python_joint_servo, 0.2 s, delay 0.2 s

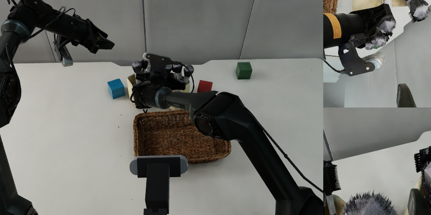R joints 46 143 -110 -77 60 107, 522 -40 134, 83 -33 -45, -36 -93 1, 18. L joints -2 112 -106 -46 65 -108, 480 143 311, 35 -68 -65, 90 44 2, 40. Camera -240 -1 834, 66 -2 -75, -3 -100 0
right.servo_j([0.812, 2.492, -1.923, -1.341, 1.049, 1.870])
right.gripper.move(0.018)
left.servo_j([-0.040, 1.956, -1.852, -0.805, 1.140, -1.881])
left.gripper.move(0.040)

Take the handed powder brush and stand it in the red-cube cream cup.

right.servo_j([0.808, 2.492, -1.917, -1.350, 1.076, 1.879])
right.gripper.move(0.000)
